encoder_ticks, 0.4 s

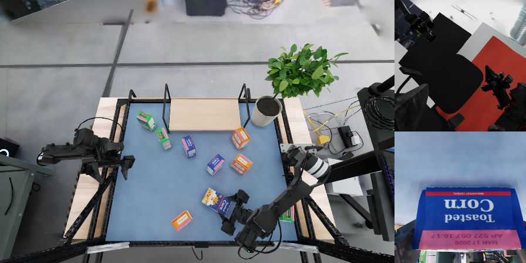R joints 48 122 73 -31 43 -105, -224 -106 27, 35 61 -71, -86 51 1, 69. L joints 3 0 1 25 59 -65, -141 316 266, -83 -51 23, -26 72 65, 80. Camera -252 15 920, 41 0 -91, 0 -100 0
2599,3434,2883,1691,2543,859,69,2083,2048,2058,2327,2718,1311,80

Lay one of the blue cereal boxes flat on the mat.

2599,3412,2895,1659,2544,857,80,2083,2048,2058,2327,2718,1311,80
